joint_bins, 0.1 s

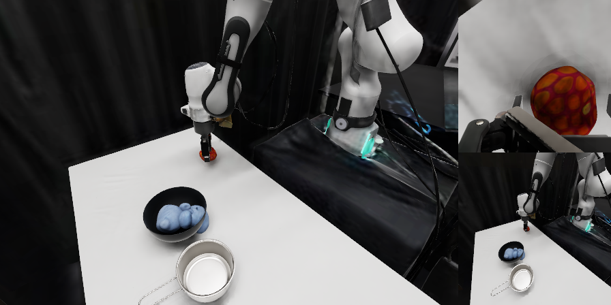R joints -27 30 -8 -132 11 162 -14, 405 -306 26, -1 0 -100, 50 87 -1, 84. Camera 723 355 533, -44 -70 -56, -83 55 -3

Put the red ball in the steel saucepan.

128 128 128 128 128 128 128 255
